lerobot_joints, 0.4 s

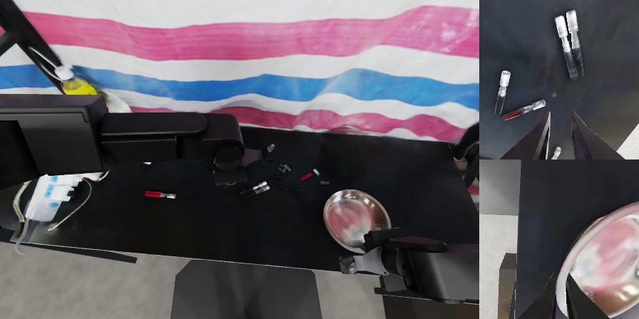R joints 19 54 26 -127 -2 45 60, 274 -258 43, 26 3 -96, 96 9 26, 9. L joints 58 -25 -94 100 59 -2 -78, 441 44 74, -2 -1 -100, -99 -15 2, 22. Torso joints 60. Base. Camera 219 23 556, 50 0 -87, -1 -100 0
{"right_j1.pos": 18.8, "right_j2.pos": 53.6, "right_j3.pos": 25.5, "right_j4.pos": -127.0, "right_j5.pos": -1.7, "right_j6.pos": 44.7, "right_j7.pos": 60.0, "right_grip.pos": 9, "left_j1.pos": 58.2, "left_j2.pos": -24.9, "left_j3.pos": -94.4, "left_j4.pos": 100.2, "left_j5.pos": 58.9, "left_j6.pos": -1.8, "left_j7.pos": -78.1, "left_grip.pos": 22, "t1.pos": 60.0, "forward.pos": 0.0, "left.pos": 0.0, "turn_left.pos": 0.0}

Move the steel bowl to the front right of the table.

{"right_j1.pos": 18.9, "right_j2.pos": 52.4, "right_j3.pos": 26.6, "right_j4.pos": -125.1, "right_j5.pos": 2.3, "right_j6.pos": 44.2, "right_j7.pos": 57.2, "right_grip.pos": 1, "left_j1.pos": 60.1, "left_j2.pos": -15.7, "left_j3.pos": -97.1, "left_j4.pos": 95.5, "left_j5.pos": 62.5, "left_j6.pos": 8.2, "left_j7.pos": -78.0, "left_grip.pos": 23, "t1.pos": 60.0, "forward.pos": 0.0, "left.pos": 0.0, "turn_left.pos": 0.0}
